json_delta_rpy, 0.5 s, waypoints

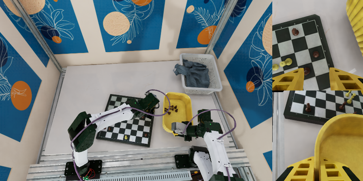R 142 -209 103, 26 70 -67, 96 -15 22, 5. L 276 -71 122, 45 -27 -85, -49 -87 2, 30. Camera -138 4 954, 55 -1 -83, -5 -100 -2

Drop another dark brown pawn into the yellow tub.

{"right": {"position": {"x": -0.1, "y": 0.0, "z": 0.0}, "grip": 0.00}, "left": {"position": {"x": 4.4, "y": 24.5, "z": -35.3}, "rotation": {"roll": -2.3, "pitch": -0.7, "yaw": 7.1}}}
